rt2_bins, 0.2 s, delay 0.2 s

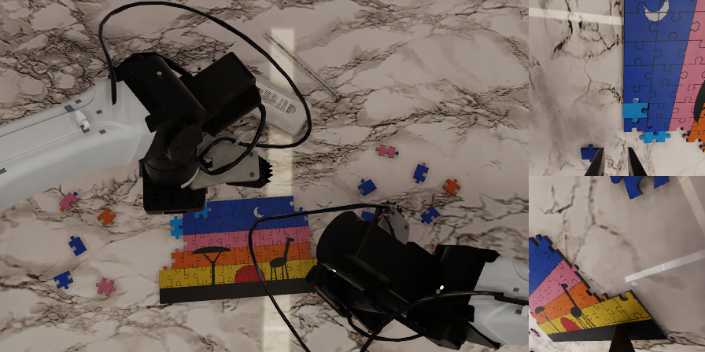R 152 -83 17, 19 44 -88, -54 -70 -47, 0. L 255 90 33, -2 2 -100, -100 -9 2, 18. Camera -2 -4 859, 32 -1 -95, 2 -100 2

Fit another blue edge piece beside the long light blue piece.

0 128 128 128 128 128 128 255 133 131 120 128 130 127 175
